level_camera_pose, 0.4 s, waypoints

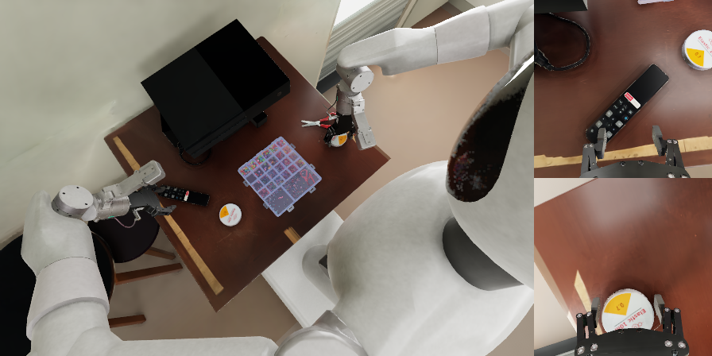R 240 773 381, 11 97 -23, -94 3 -34, 69. L -293 736 170, 41 87 29, 58 -1 -81, 59. Camera 800, 0 95 30, 100 0 0
R560693345511597477406503466069 L427684292541587529558499419059

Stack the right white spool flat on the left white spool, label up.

R559695349512597477406503466070 L427684292541586529558500419060
